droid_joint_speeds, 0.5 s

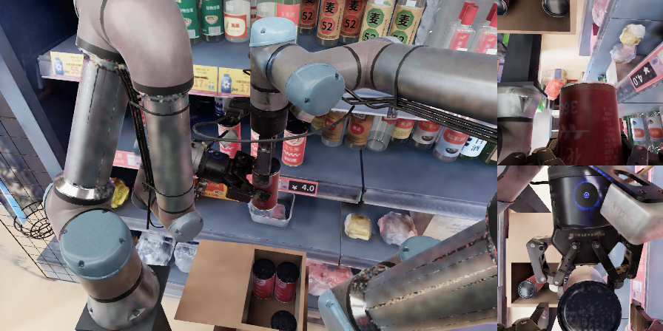R joints 121 -108 122 -105 -90 127, 232 -3 -139, 1 -1 -100, 100 -9 1, 88. L joints 44 -62 157 -247 -132 21, 232 -10 -200, -4 -94 -34, 100 -4 0, 66. Camera -328 -6 373, 74 6 -67, 8 -100 0

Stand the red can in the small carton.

[-0.01, 0.00, 0.00, 0.01, 0.01, -0.01, 0.46, 0.00, 0.00, 0.00, 0.00, 0.00, 0.00, 0.71]
